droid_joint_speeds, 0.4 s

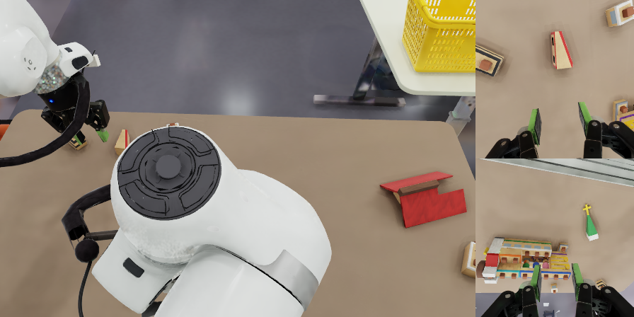R joints 21 -18 41 -128 1 128 -130, 258 67 245, 27 14 -95, -22 97 8, 43. L joints -5 10 1 -114 -14 125 5, 590 326 112, 0 -19 -98, 1 -98 19, 53. Camera 12 -32 778, 62 3 -78, 4 -100 0

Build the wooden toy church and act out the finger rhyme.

[0.00, 0.00, 0.00, 0.00, 0.00, 0.00, 0.00, 0.50, -0.02, 0.17, 0.11, 0.21, 0.14, -0.04, -0.68, 0.41]
